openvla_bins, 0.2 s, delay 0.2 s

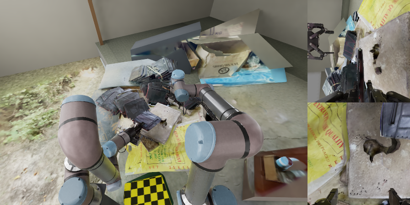R 157 25 1022, 4 62 78, -86 -37 34, 87. L -79 159 930, 52 -30 80, -21 86 47, 17. Camera 963, 1 -69 -73

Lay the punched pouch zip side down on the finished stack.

128 128 128 128 128 128 255 128 128 129 128 128 128 0
